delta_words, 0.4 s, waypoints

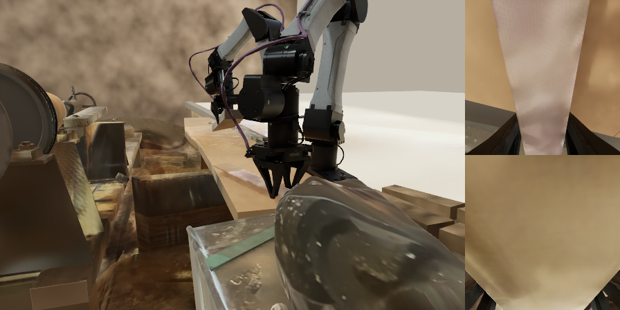R -15 155 1102, 8 89 -45, 99 -2 12, 75. L 94 214 539, 0 99 -11, 87 5 49, 37. Camera 263, 0 25 97, 100 1 0

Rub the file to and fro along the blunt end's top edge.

R right 0 tipaway 0 close 40 L right 12 down 13 away 3 tipaway 1 tipright 3 close 10
